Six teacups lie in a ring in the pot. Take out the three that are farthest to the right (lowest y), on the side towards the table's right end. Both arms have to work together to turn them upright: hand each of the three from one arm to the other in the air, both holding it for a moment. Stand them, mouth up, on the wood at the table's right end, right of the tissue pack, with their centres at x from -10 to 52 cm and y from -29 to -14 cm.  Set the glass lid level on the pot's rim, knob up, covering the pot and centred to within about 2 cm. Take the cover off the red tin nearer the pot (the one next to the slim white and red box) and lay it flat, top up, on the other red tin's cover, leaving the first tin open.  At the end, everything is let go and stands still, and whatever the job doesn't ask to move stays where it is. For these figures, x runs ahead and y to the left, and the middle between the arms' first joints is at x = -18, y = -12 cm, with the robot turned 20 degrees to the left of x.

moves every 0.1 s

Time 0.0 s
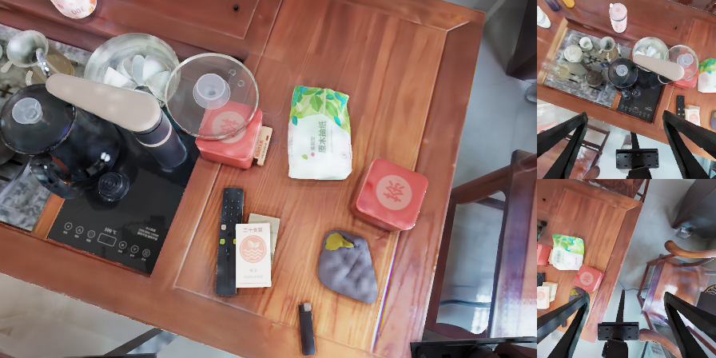C576 R593584282497590544600501504098 L416582277497587549600501505098

L503505512501492498500
L506510523501485496500
L511518541502475492500
L513522555503466489500
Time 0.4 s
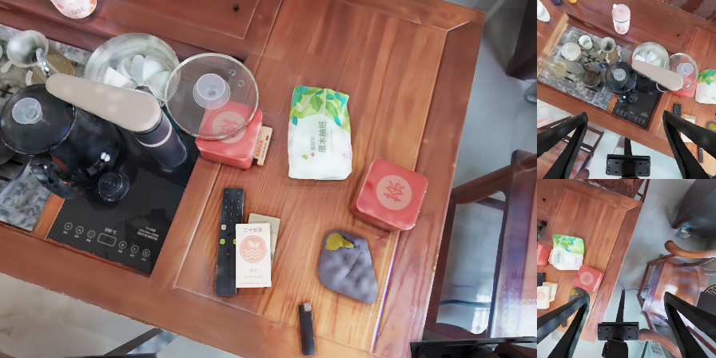C576 R593584282497590544600501504098 L420585284495587548599497516098

L514523563505461487464
L515520565506459485464
L516515565508460483480
L518509566510461482500
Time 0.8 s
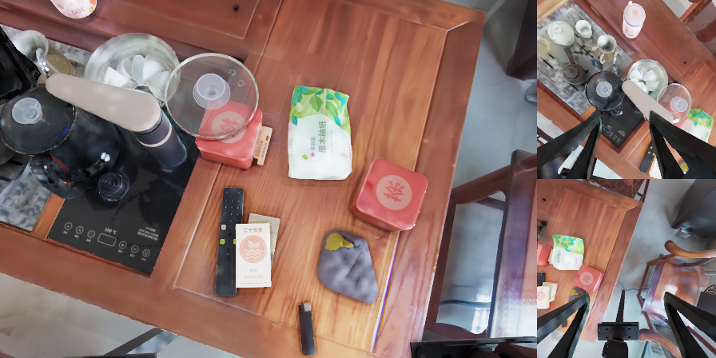C576 R593584282497590544600501504098 L426596304490588546586485548063

L521510565510464481500
L523513563509466480500
L525518560506469479500
L526522557504471478500
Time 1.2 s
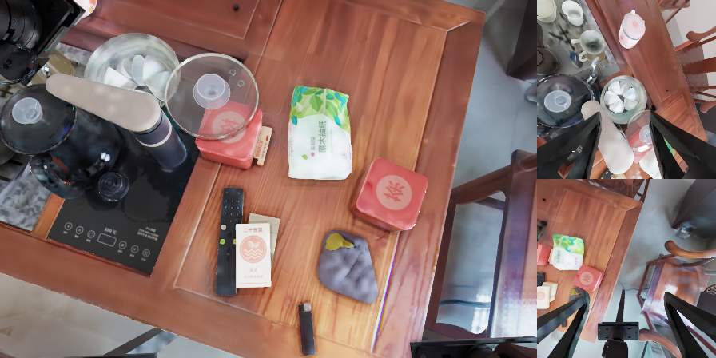C576 R593584282497590544600501504098 L433602324492587549564467570063

L527530552501474478500
L528538545497477477500
L525548532491481479500
L521556521486484480500
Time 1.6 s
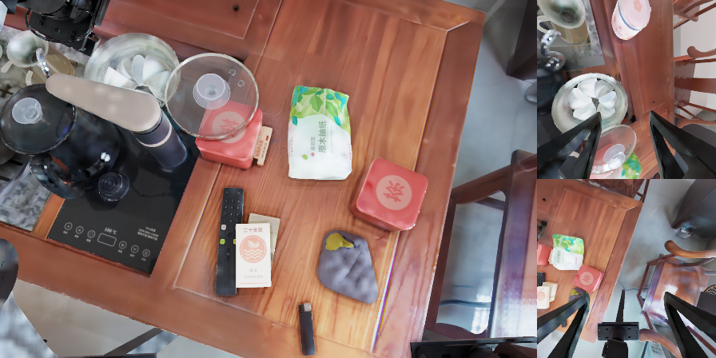C576 R593584282497590544600501504098 L440613339498588547542458580063

L514556505482488485500
L509552493480492488500
L504544486480495492500
L500537483482496494500
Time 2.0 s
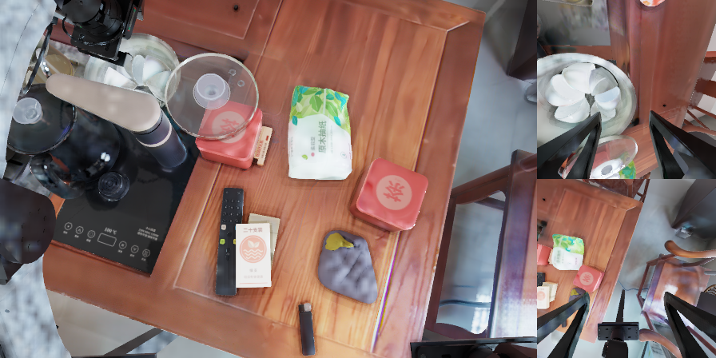C576 R593584282498590544600501504098 L444631342507595531530468590063

L497524485486496496500
L496514487490497498500
L497506490493498499500
L498504492495498499500
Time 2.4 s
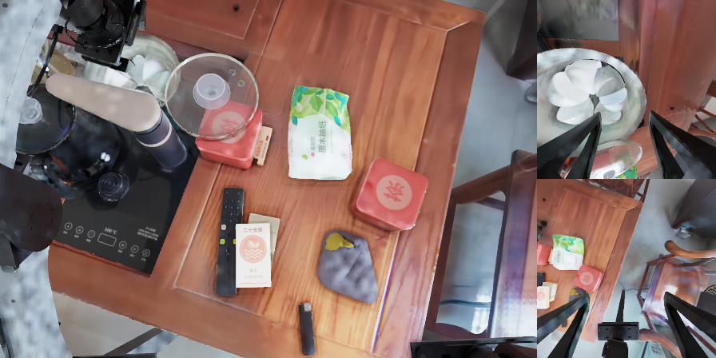C576 R593584282498590544600501504098 L444634340508596526528473592063

L498505492495498499500
L498507492495498499500
L498506493496499499500
L498505496497499500500
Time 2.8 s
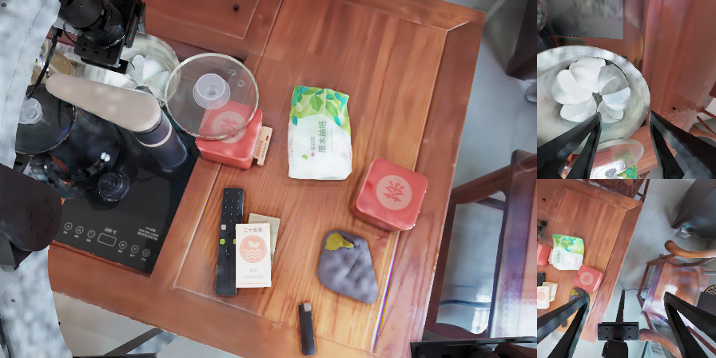C576 R593584282498590544600501504098 L444635339509597524527475593063

L498504497
L499503498
hold
hold
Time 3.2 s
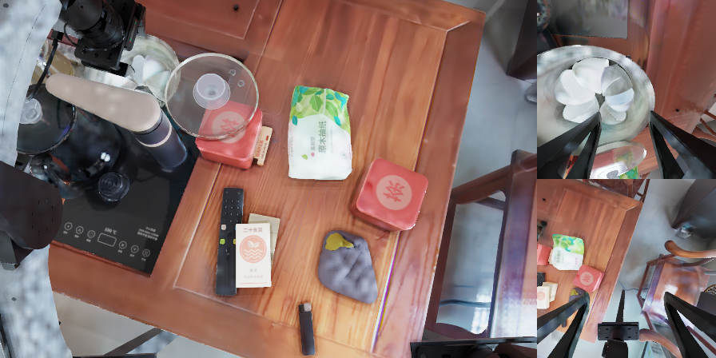C576 R593584282498590544600501504098 L443636338509597521526477594063

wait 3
L500502500
L500505500499500500500
L501506500
L501506500499500499500
L501509500498500499500
L501510500
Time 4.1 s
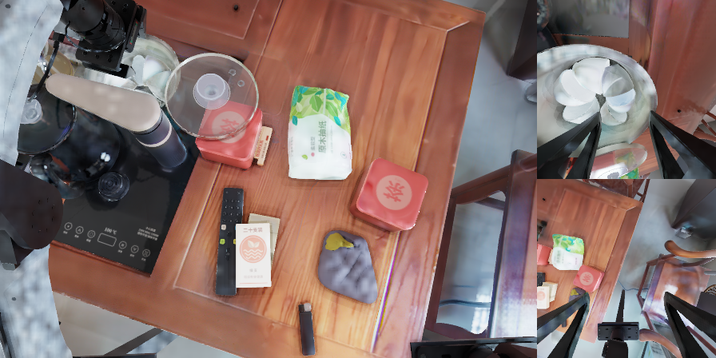C576 R593584282498590544600501504098 L443638338509597520526478594063

L501513500497499499500
L501512499497499499500
L501510500
L501509500
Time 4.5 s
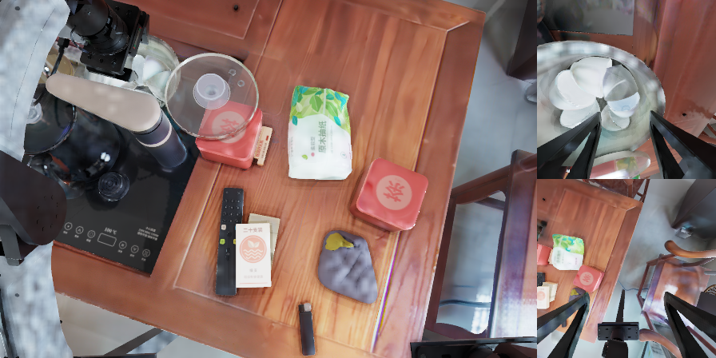C576 R593584282498590544600501504098 L443641337509598518526480595063

L501510500498500499500
L501511499
L502513500
L502514500
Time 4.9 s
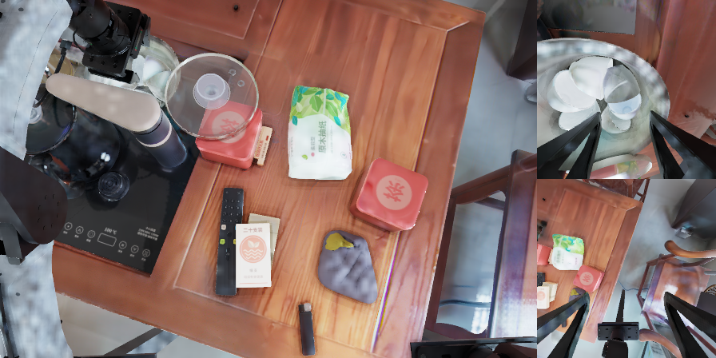C576 R593584282498590544600501504098 L444642337509598517526481595063

L502513501
L502514501
L503513502
L503513501
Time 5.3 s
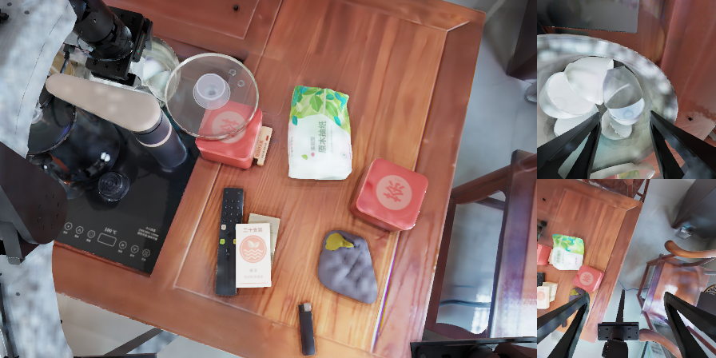C576 R593584282498590544600501504098 L444645337509598517525482595063

L502510501
L503507501
L503504501
L503504501
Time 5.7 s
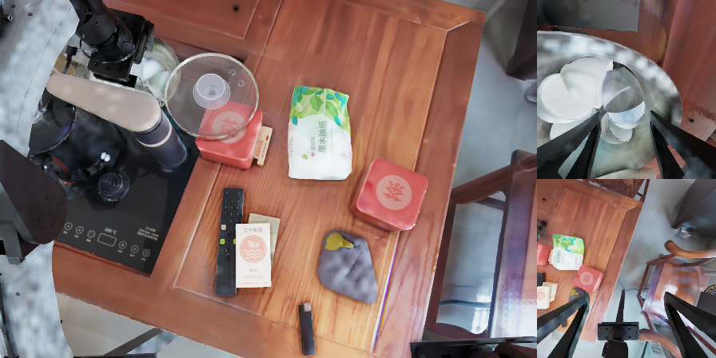C576 R593584282498590544600501504098 L444646337509598517525481595063

L503504500
L502504500
L502504500
L502503499
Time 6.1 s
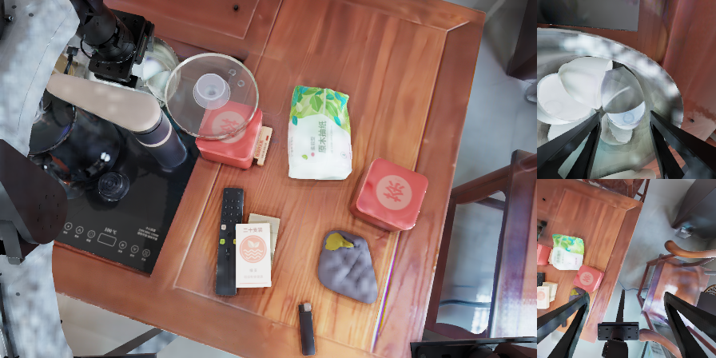C576 R593584282498590544600501504098 L444647337509598517525481595063

L502502499
L501502500
hold
hold
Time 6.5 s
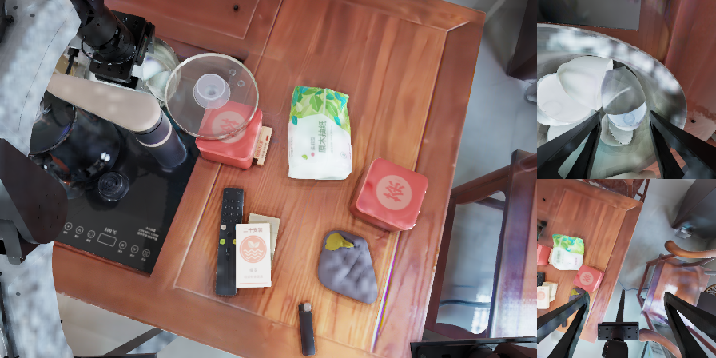C576 R593584282498590544600501504098 L444647337510598516525482595063

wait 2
L500498500
hold
L502501500
L503504500
L503505500
